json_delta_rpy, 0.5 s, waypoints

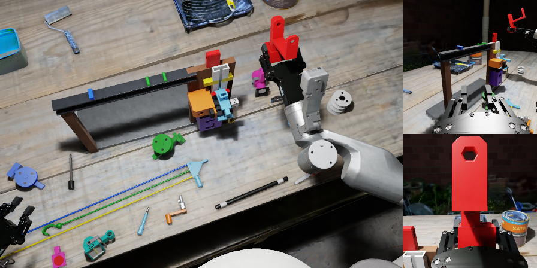R 536 -281 376, 99 -5 16, -5 -100 -1, 48. L 390 341 286, 60 -78 17, -79 -61 0, 27. Camera 119 34 1067, 37 -12 -92, -31 -95 0

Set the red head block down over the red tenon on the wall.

{"right": {"position": {"x": 21.9, "y": 51.7, "z": 26.6}, "rotation": {"roll": -0.7, "pitch": -10.2, "yaw": 0.0}, "grip": 0.06}, "left": {"position": {"x": -0.2, "y": 0.5, "z": 0.0}, "rotation": {"roll": 0.0, "pitch": 0.0, "yaw": -0.1}}}
